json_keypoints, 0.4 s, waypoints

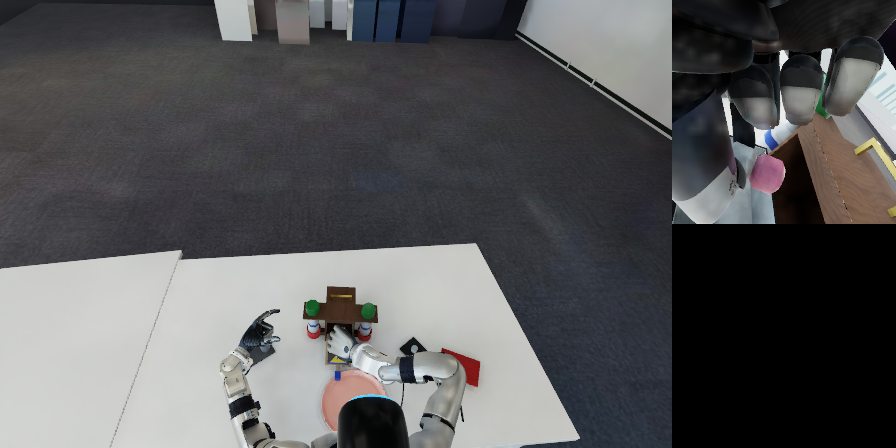R 324 15 135, 50 -24 -83, -43 -90 0, 16, tips -10 -84 123, -12 -112 122, -1 -82 78, 13 -84 73, 29 -89 66. L 347 195 198, 18 -88 44, 98 11 -18, 74, tips 12 42 135, 11 137 134, 20 80 82, 32 83 75, 44 86 63. Camera -127 66 1125, 68 -3 -73, -1 -100 3
{"right": {"points": [263.9, 42.9, 234.4, 331.9, 30.9, 134.7, 316.5, -1.6, 134.6], "thumb": [-9.8, -83.6, 122.5], "index": [-11.8, -111.7, 122.4], "middle": [-1.3, -82.2, 77.7], "ring": [13.1, -84.3, 73.3], "little": [28.5, -88.5, 66.4]}, "left": {"points": [325.1, 301.2, 146.1, 393.0, 200.7, 190.1, 300.7, 190.1, 206.9], "thumb": [11.6, 41.7, 135.1], "index": [10.6, 137.3, 133.6], "middle": [19.5, 80.1, 82.4], "ring": [32.2, 82.6, 74.5], "little": [44.3, 85.6, 63.1]}}

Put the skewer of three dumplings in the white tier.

{"right": {"points": [318.3, 44.4, 248.8, 354.0, 23.3, 135.7, 339.7, 9.3, 135.6], "thumb": [-9.8, -83.5, 122.6], "index": [-11.8, -111.5, 122.3], "middle": [-1.3, -82.2, 77.8]}, "left": {"points": [325.2, 301.2, 146.2, 394.0, 200.5, 189.5, 299.5, 190.3, 207.7], "thumb": [12.0, 42.6, 135.3], "index": [11.0, 136.4, 133.8]}}
